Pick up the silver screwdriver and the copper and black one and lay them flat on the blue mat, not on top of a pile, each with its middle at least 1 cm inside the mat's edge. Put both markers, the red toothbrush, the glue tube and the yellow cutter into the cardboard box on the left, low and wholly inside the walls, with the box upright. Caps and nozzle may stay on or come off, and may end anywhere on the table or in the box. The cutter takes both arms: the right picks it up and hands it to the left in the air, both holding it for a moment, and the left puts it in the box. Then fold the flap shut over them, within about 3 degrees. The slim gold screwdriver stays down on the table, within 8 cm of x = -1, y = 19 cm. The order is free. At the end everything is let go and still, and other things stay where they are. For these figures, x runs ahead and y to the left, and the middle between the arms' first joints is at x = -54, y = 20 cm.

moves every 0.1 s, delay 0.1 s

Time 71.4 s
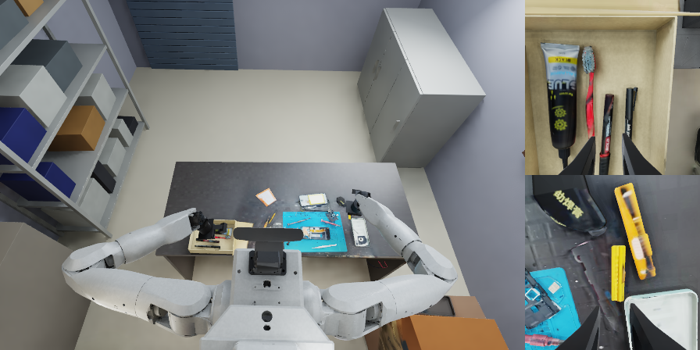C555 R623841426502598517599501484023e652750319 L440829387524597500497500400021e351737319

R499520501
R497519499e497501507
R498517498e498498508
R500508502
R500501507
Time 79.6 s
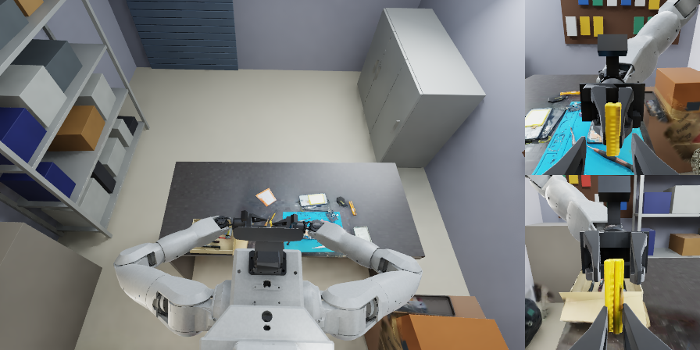C555 R511813395400491502502500600011e636773324 L506808396600493499499500400035e374773331

hold
L506498499
L511497498
L514495498
L514495497
L511496498
L509498499
L509498499
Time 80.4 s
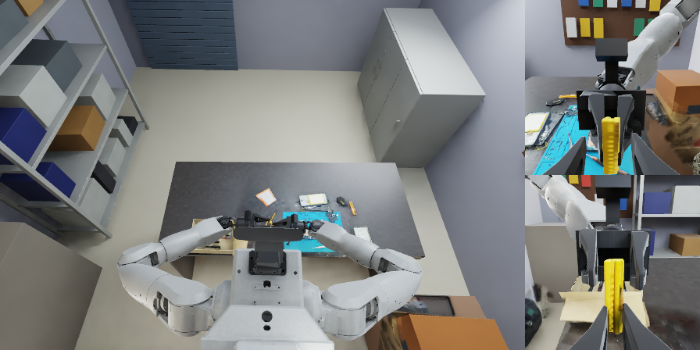C555 R512813395400491502502500600011e636773324 L511807396600492499499499400035e376774332

L510498499
L509497499
L506498499501501499471
L503498499501501500471
L502499499500500500484
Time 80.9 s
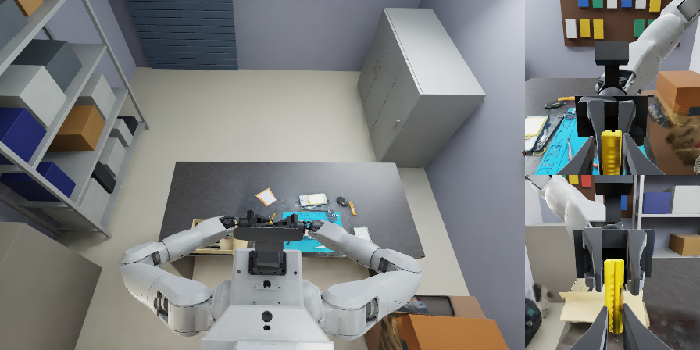C555 R512813395400491502502500600011e636773324 L514806395600492499499500400018e378775333

L501500500500500500495
L501500500500500500495
L501500500500500500495
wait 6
R500500500500500500516
R500500500500500500516
R500501500500500500513
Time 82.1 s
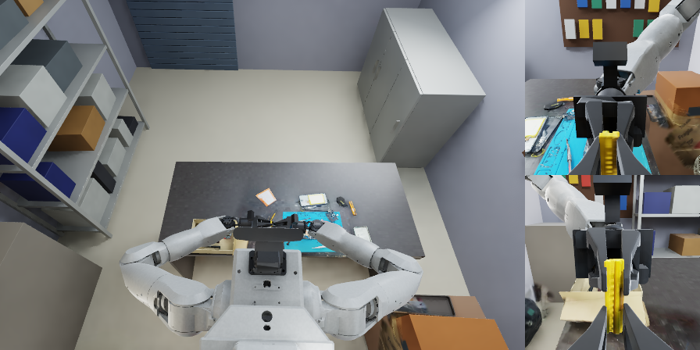C555 R512813395400491502502500600019e637772324 L514806395600492498498500400012e378775333

hold
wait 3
R512501500 L487501500500500501490
R524502500500501499500 L475503499500500502490
R536505501499507494540 L468507498500500508490
R542507501499511490540 L466509497500499514490
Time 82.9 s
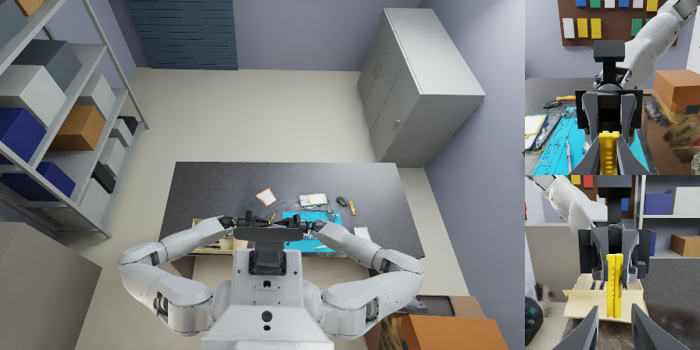C555 R516813395400492503503500600032e639770322 L510807395600494498498500400012e375774333

R534506497499509491540 L475505497501500513490
R532505496498509490529 L479503496501500513490
R534505497498511489517 L479507495500500516490
R527502495499508492506e517482478 L485504494500501512490
R532506497497509491500e516481477 L483503497501500512490e489488491
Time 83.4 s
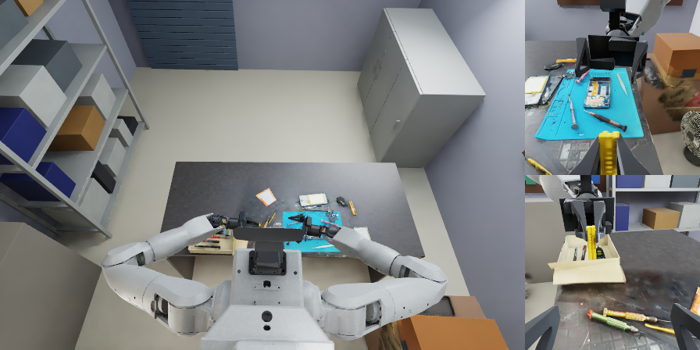C555 R533815395402508521521500598087e649759312 L499810393598518497497500400012e366764329

R533508497496512489500 L479507497500499516490e488486490
R525506492497507491500 L484505494500499512490
R530505496497508491500 L483506494500500512490
R533506498496511490500 L481508494500500515490
R527504496497509492500 L485503496500500512490
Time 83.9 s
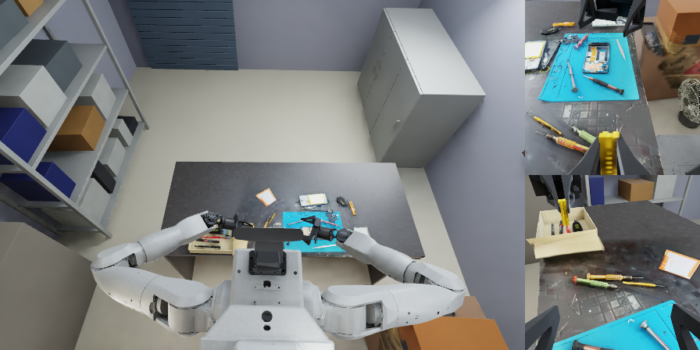C555 R547817395410524536537500593087e656749304 L490814391591540498498500400012e362758326

R530505495496509491500 L483502497501500512490
R532506497494511490500 L480507496501500516490
R525503496496508492500 L485505495500500512490
R530504497495509492500 L484502497500500512490
R533506497494511491500 L481506496500500515490
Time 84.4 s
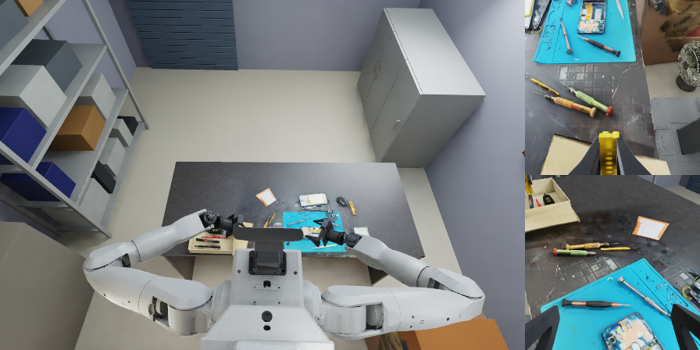C555 R561819394422540548552500586087e660738296 L482817390580560499498500400012e358752325

R526504496495508493500 L485503495501501512490
R529504496494509492500 L485503496501500512490
R533505497493512491500 L481507494500500515490
R525503497495509494500 L486504494499501511490
R529504498494509493500 L485503496500500512490
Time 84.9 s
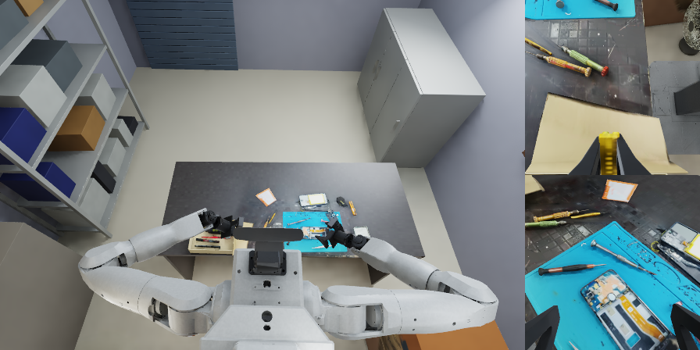C555 R575821393437554555566500575087e663730291 L474820388563578499498500400012e357748325

R532506497492511492500 L481506496501500516490
R526503498494509494500 L486504495500501512490
R528502498494509494500 L486504496500500511490e500501500
R532504498491511493500 L481506495500500515490e501501501
R525502499493508495500 L487506494500500512490
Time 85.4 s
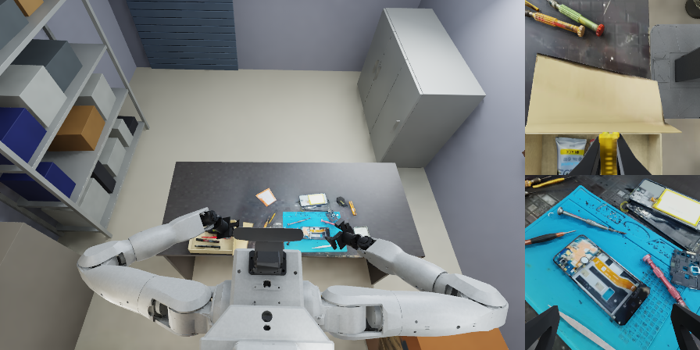C555 R588825391453568556578501563087e664724288 L465823387543590500498501400012e357747326

R528501501494509494500 L489508493499501511490
R533503500492512493500 L483510495500501515490
R526502499493509495500 L488507497500500512490
R525500500494507496500 L497515499501500505490
R527502501493509496500 L498528498500501503490
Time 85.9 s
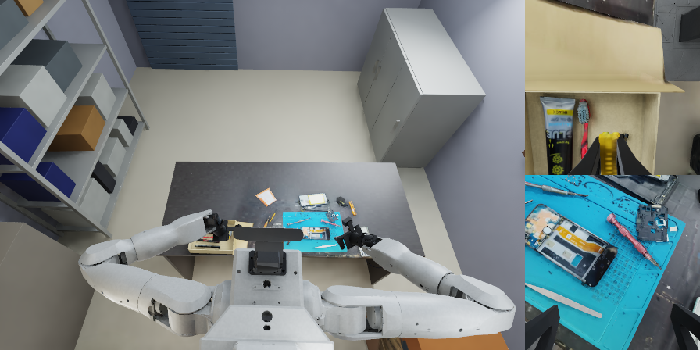C555 R601827390468579553587501550087e664720286 L457828385522597500498501400012e357747327

R529502501493510495500 L496535497500500504490
R534503501491511495500 L498537495499500503490
R537503500489512495500 L501536498
R528501502493509496500 L502525500
R527501501493509497500 L501516499
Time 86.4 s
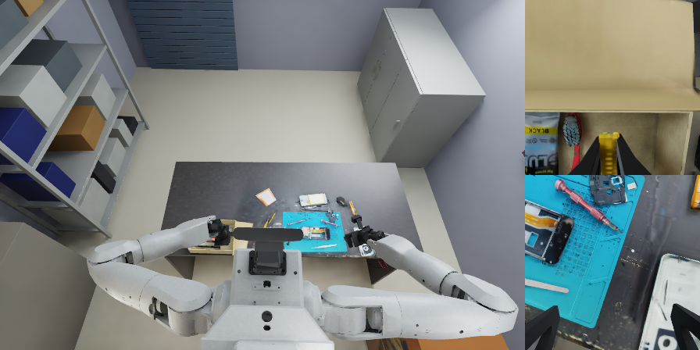C555 R616829389483588544594502534087e664719286 L456843384518598501498501400012e360752329

R533504499490511497500 L502512498
R526502500492508497500 L501509500
R530502503493509497500 L500507499
R531504501490511498500 L501505499
R523503501492509498500 L500504499
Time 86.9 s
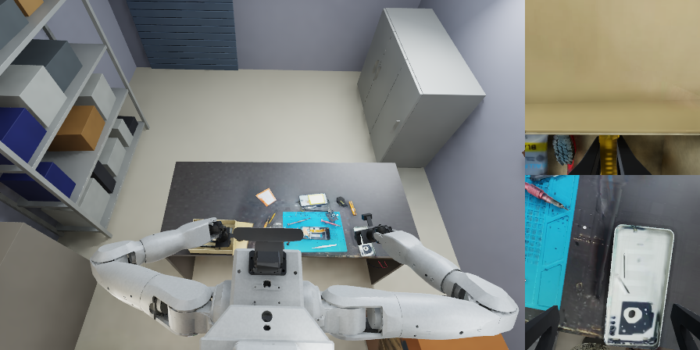C555 R630831388493595532598501518087e664719286 L456848384518598501498501400012e361755329

R516515503496505498500 L500503499499500500514
R508528501497503500500 L501502499500500500510
R501526499498502501500 L501502500500500500508
R500514497 L501486499
R500502498 L500474499
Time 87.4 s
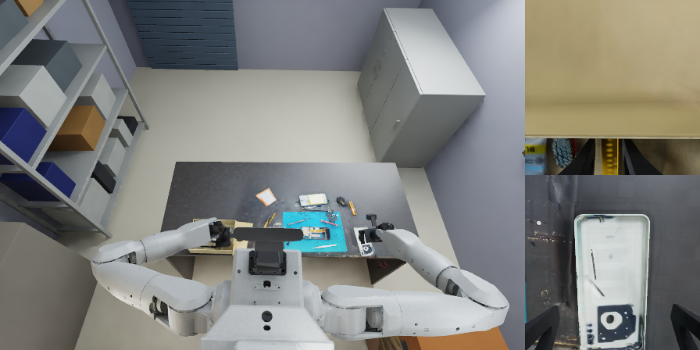C555 R636839389497597526600501510087e664724290 L456848384518598500498501400021e361754329

L501471500
L497474504
L497479501
L499482499
L499485499
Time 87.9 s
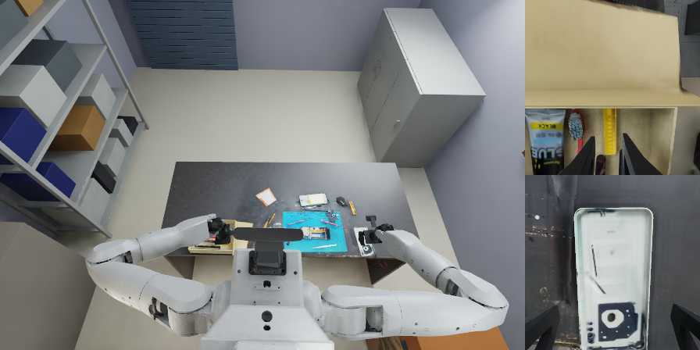C555 R636839389497597525600501510087e664724290 L457837384518598500497501400021e359751329

L499487500
L499489500
L499491500
L499491500
L499491500
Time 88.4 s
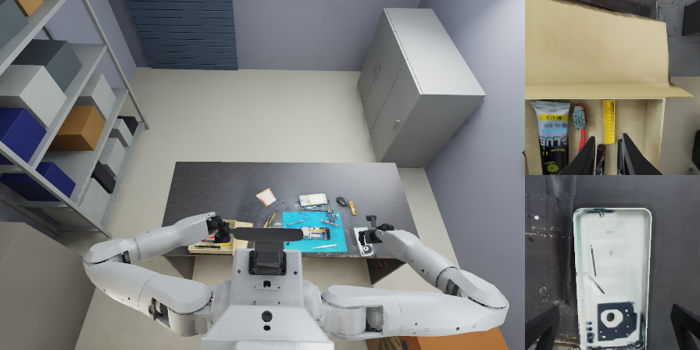C555 R637839389497597525600501509087e664724290 L457832384518598500497501400021e359749329

L499491500
L499494500
L499497499
hold
hold
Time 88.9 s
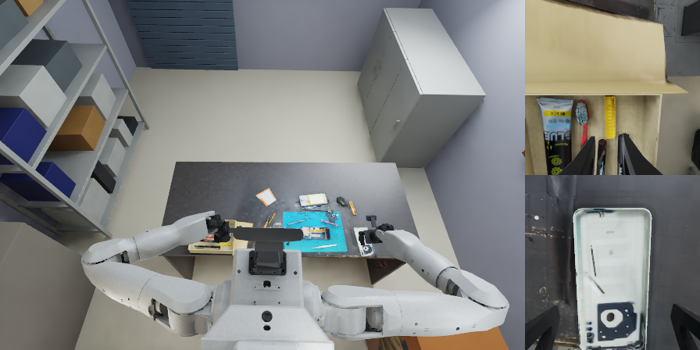C555 R637839389497597525600501509087e664724290 L457830384518598500497501400021e358748329

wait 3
R500507501
R499514502500499500500
R497519501
R497522499
R498521497
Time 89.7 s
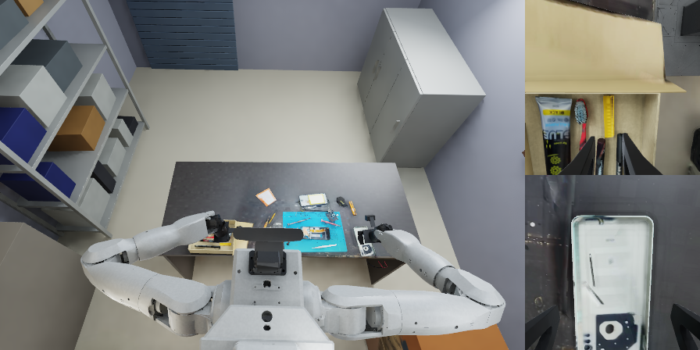C555 R636842390497596527599500510087e663727291 L457830384518598500497501400021e358747328

R499517498
R499512499
R499510499
R499508499
R499508499
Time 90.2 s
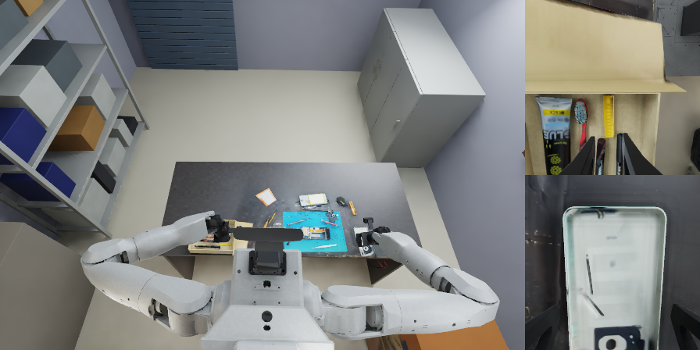C555 R636848390497596526599500510087e663730293 L457830384518598500497501400021e358747328

R499506499
R500504498
R499502498499500500481
R500502498499500500481
R499502498499500500490
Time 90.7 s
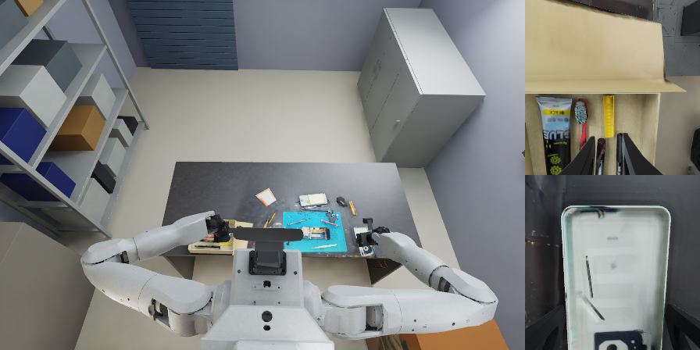C555 R636849390497596526599500510077e662731293 L457830384518598500497501400021e358747328

R499502499500500500494
R499502499500500500494
R499502499499500500494
R500498498499500500504
R500495499
R498493506500502500500
R497493513500504500500
R494495518500506500500
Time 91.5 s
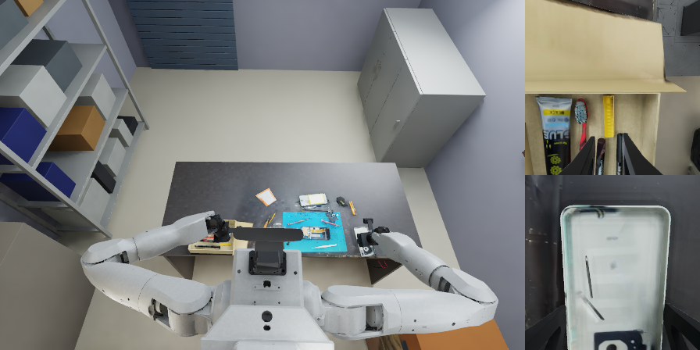C555 R636849390498597525600500508075e662731294 L457830384518598500497501400021e358747328

R491496523501506501500
R492499522501505501500
R494500520501505500500
R497502513501503500500
R497502507
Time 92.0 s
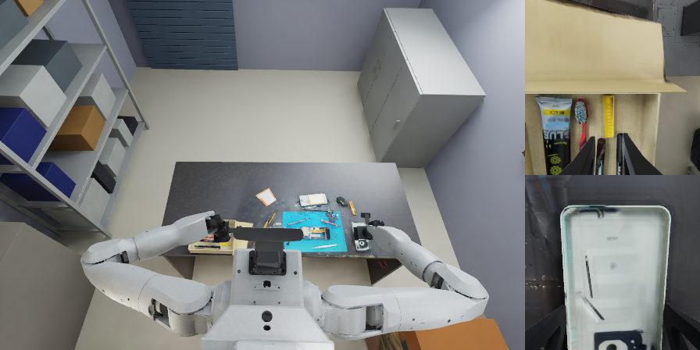C555 R633849398500597525600500499075e661736298 L457830384518598500497501400021e358747328

R500503502
R502503501
R502502501500500500514
R501501501500501500514
R500501501500500500510
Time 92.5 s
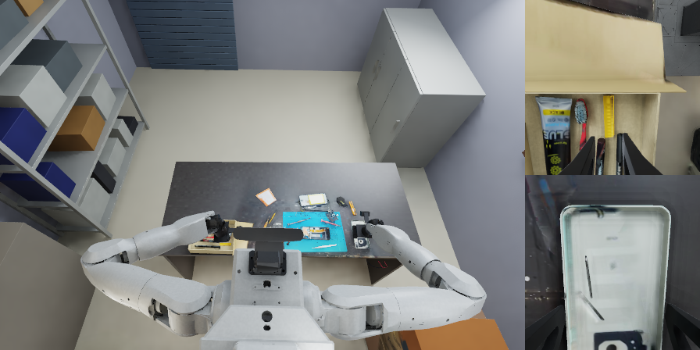C555 R633850400499597526600501499083e660738299 L457830384518598500497501400021e358747328

hold
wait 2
R501487501
R501475500
R502464499
R503456503
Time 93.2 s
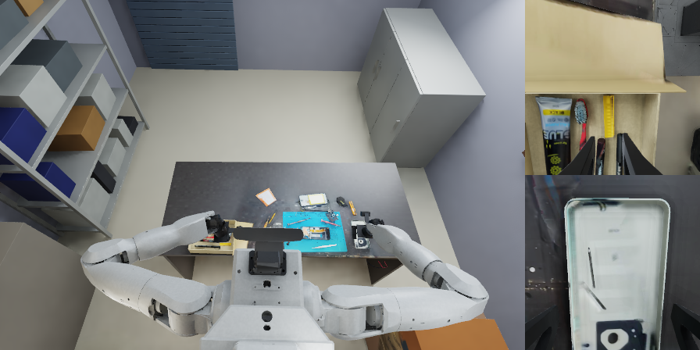C555 R632846398499597524600501499088e661736298 L457830384518598500497501400021e358747328

R502470503
R502488501
hold
R498503498
R498501498
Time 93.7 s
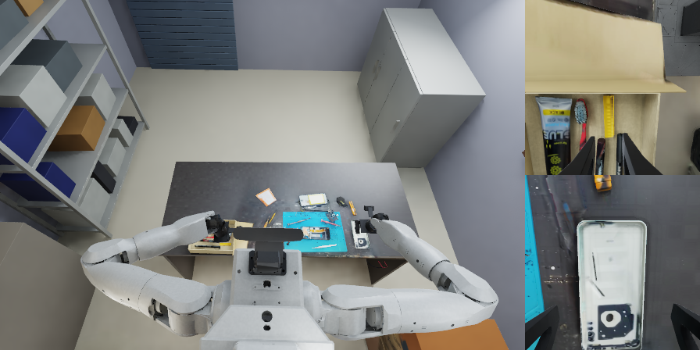C555 R633835400500596527600501499088e662730296 L457830384518598500497501400021e358747328

R498501499
hold
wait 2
R486500496503497500460 L493498504500499499509
R471500492505494500460 L486497508500498497509
R467500490505493500460 L482498510500497498506
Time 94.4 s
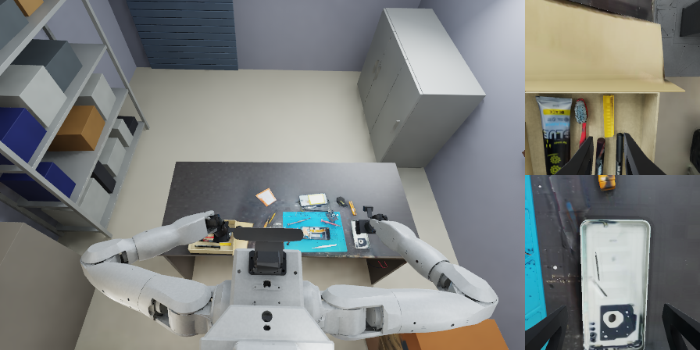C555 R630836400499596528600500501064e662730295 L456829384520598500498500400026e357747328

R467499491506492501460 L474499513500496498500
R467498493507491501473 L472498514500496497500
R466498491507491501489 L467497516500495497500
R474499492504494501500 L473498513501495498500
R472499492504494501500 L474498512501496498500
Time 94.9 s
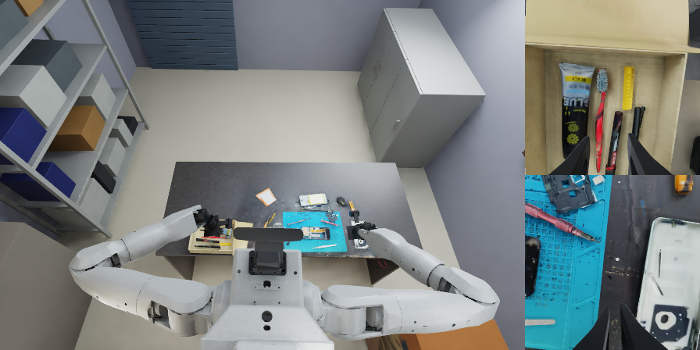C555 R613836395494593537599501515009e663730294 L445827391525597501504500400029e353741322

R469498494506492501500 L473498513500496496500
R464499492507491501500 L467497517500495496500
R469500492505493502500 L472498513500495498500
R470499492505494502500 L473498512500496498500
R468498493506493502500 L473497513501496497500
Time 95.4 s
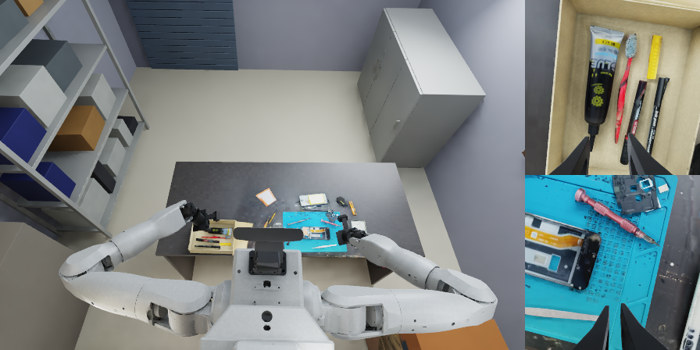C555 R599835392487589544596501526009e662732294 L432825398531595504511500401029e350737317

R464499492507491502500 L468496518501495497500
R470500493504493503500 L474497513501496498500
R469499493504493503500 L473498513501496498500
R467498493506492503500 L474497513501496496500
R463498492507491503500 L468495517501494496500
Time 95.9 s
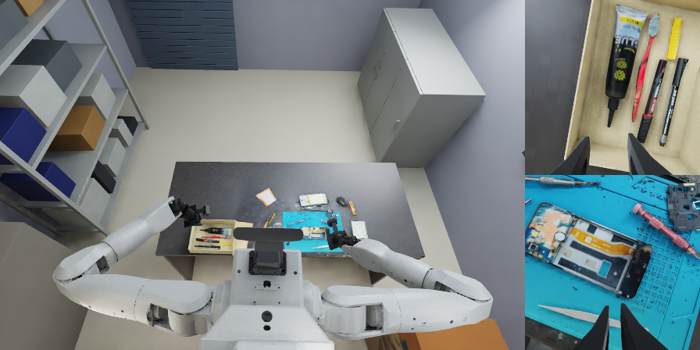C555 R585835389479584550593500538009e662735294 L422823404536593507517500401029e349734314

R470500491504494503500 L473497512501495498500
R469499493504494503500 L480499509500497499500
R467498493506492503500 L486499507500498498500
R462498492506491504500e495519499 L485498509501498498500
R469499491504493504500e495517498 L489498508
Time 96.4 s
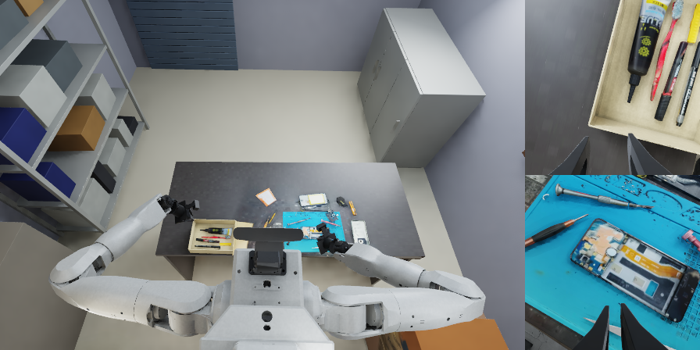C555 R570834386470578555587499549009e660740296 L411821409540591509523500403029e348732312

R468501490504493504500e495518499 L494500504
R463504485504492504500
R459501487504491505500
R469497494504493504500
R471497495504493504500
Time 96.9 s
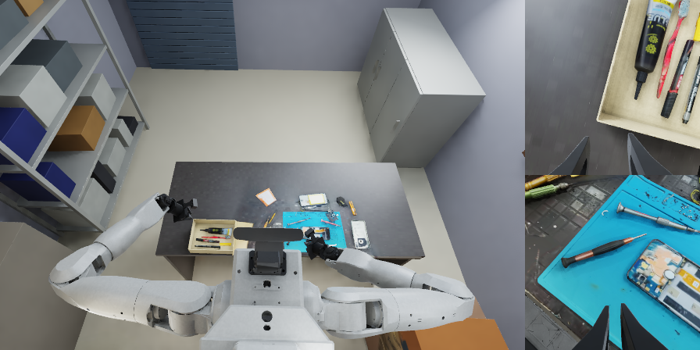C555 R554835381458572556580501560009e657748296 L409821411540591510524501403029e348732312

R468498493505492504500
R461499491505491505500
R469499492504494505500
R470498494504494505500
R468498493504492504500
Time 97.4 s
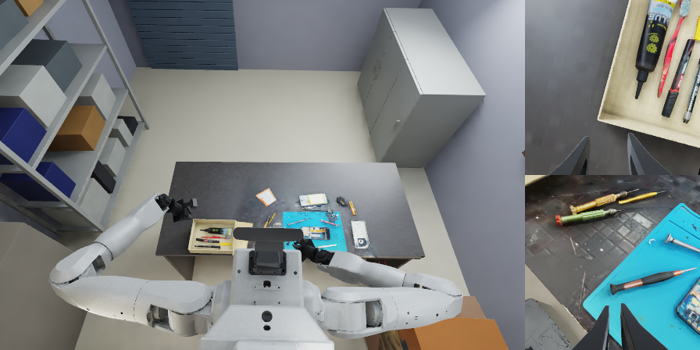C555 R539834378447564555573500569009e654756299 L409821411540591510524501403029e348732312

R461498491505491505500
R470497495504493505500e489520500
R472499496503494505500e489521499
R470502493503493504500
R462504489503492505500
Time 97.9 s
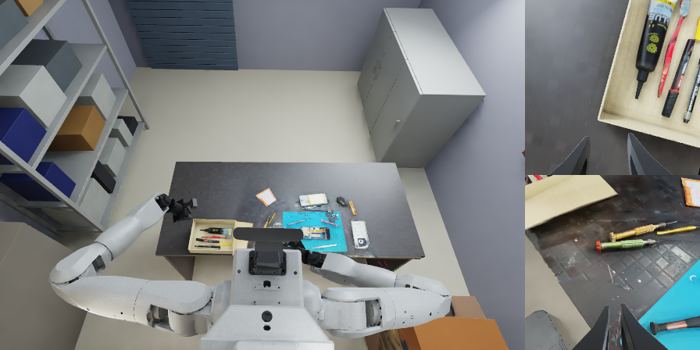C555 R524833376436556552563500577009e649765300 L409821411540591510524501403029e348732312

R469500494503494505500
R472504500503496504500
R473512503503497503500
R470515502503498504500
R471510501502498504500
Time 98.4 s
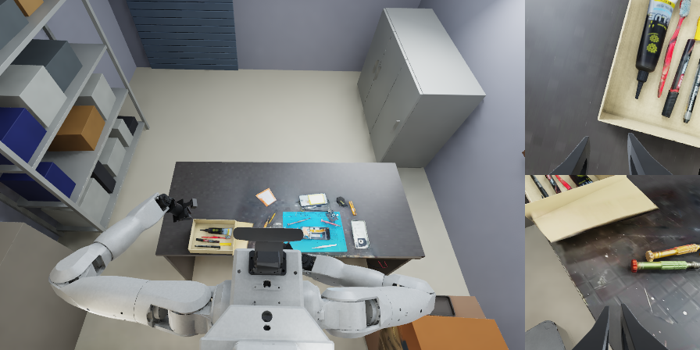C555 R509837374429550549557500582009e642775303 L409821411540591510524501403029e348732312

R484504502501499502500
R490505503501499501500e491511498
R491507504e491511498
R489510502501500501500
R489506500
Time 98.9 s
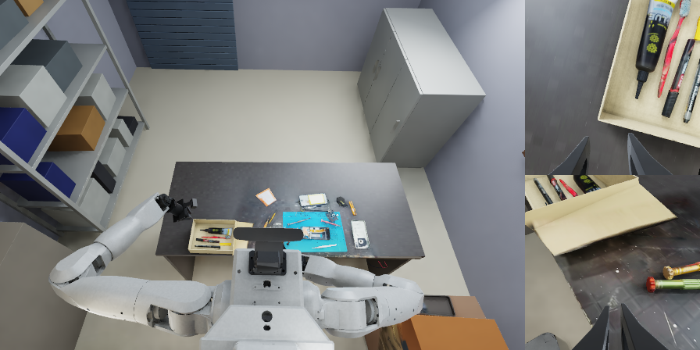C555 R502840375427547549556501583009e636782304 L409821411540591510524501403029e348732312

R492505500
R494504502
R494504503501500501500
R493504502
R494504501
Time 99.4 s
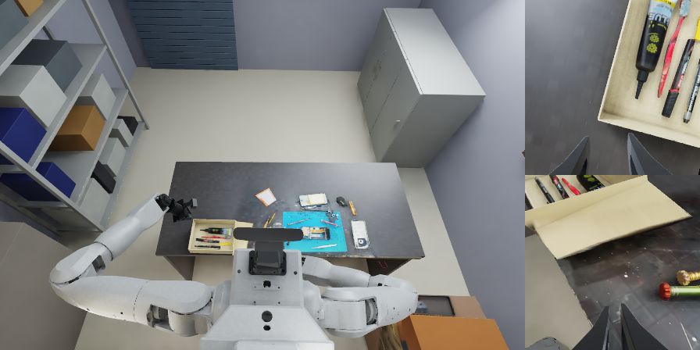C555 R498843375426546549555501583009e633785305 L409821411540591510524501403029e348732312

R496502501
hold
hold
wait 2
R495502504
R490504508
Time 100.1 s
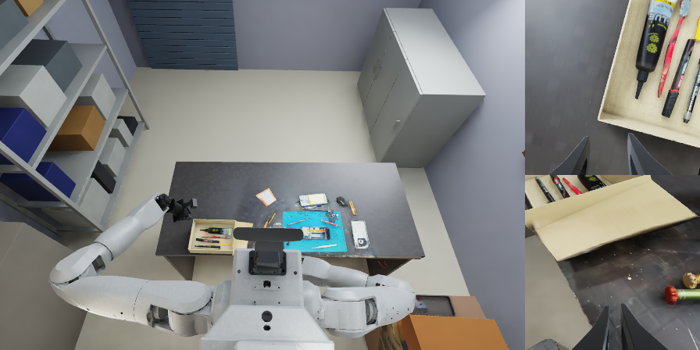C555 R497844375426546549555501583009e631787305 L409821411540591510524501403029e348732312

R483506511
R479506513
R475505516
R471503517
R474500515
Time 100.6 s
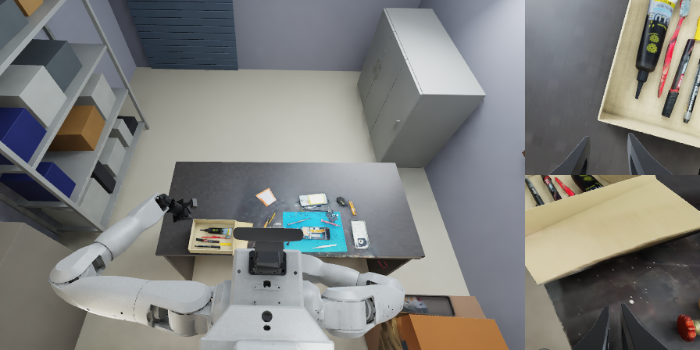C555 R489848381426546549556501583009e624792309 L409821411540591510524501403029e348732312

R479497512
R489489508
R498482506e500500499
R502475507501497500500e506495502
R501469507501494501500
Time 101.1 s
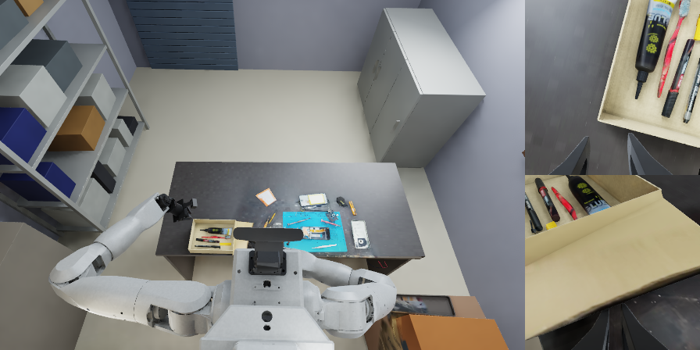C555 R483845386426546548555501584009e618795313 L409821411540591510524501403029e348732312

R498470507500490501500
R495468511500488501500
R492469515501488500500
R490469516502489500500
R485471515501488499500
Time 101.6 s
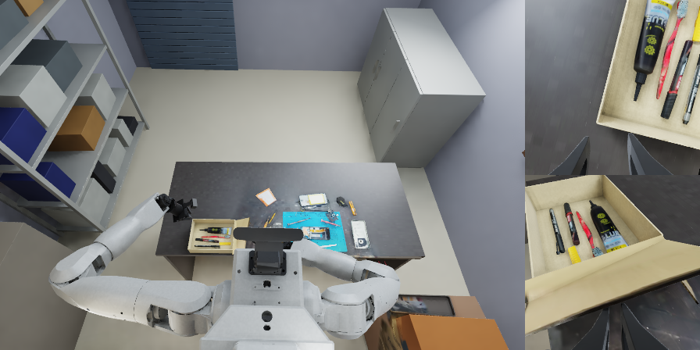C555 R481832389418546534538501592009e620790321 L409821411540591510524501403029e348732312

R480473514500488499500
R473475515500488495500e476498535
R469479514499488490500e469497540
R463484511499489488500
R459486512500490488500
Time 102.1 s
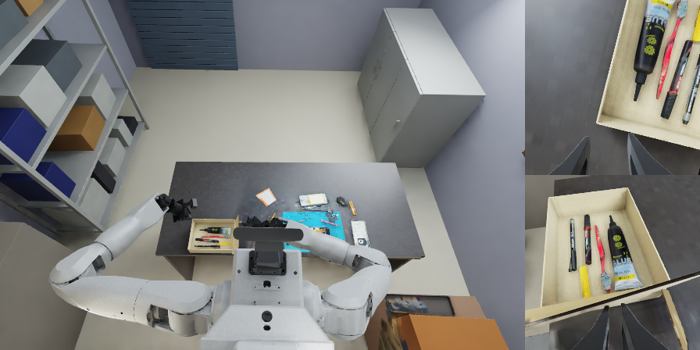C555 R470822394418555514518502598009e612787337 L409821411540591510524501403029e348732312

R472491508500494493500
R473498507500495492500
R474511506499494488500
R478509503500495491500
R475503503501496494500
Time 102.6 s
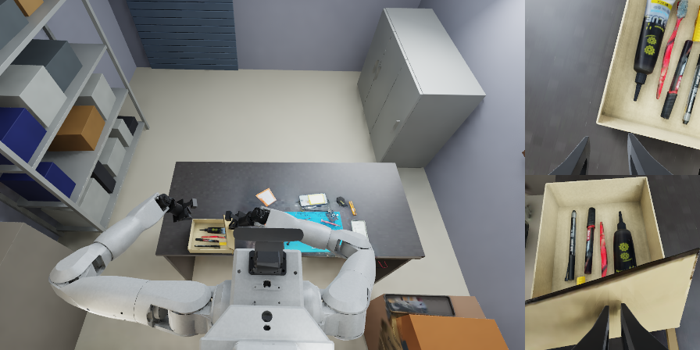C555 R457824397429570504507502600009e597784353 L409821411540591510524501403029e348732312

R478514502500496492500
R481523502500497492500e474492518
R483518500500498497500e481495512
R492513501
R496511504
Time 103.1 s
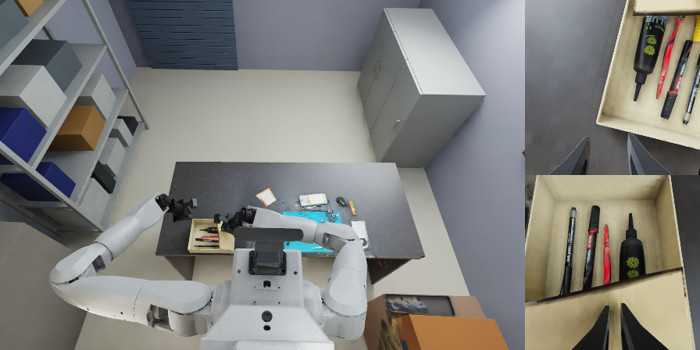C555 R448832397435576500502501600009e585782361 L409821411540591510524501403029e348732312

R499511501
R500510500
R500507499e500496504
R500506499e500494505
R501504498
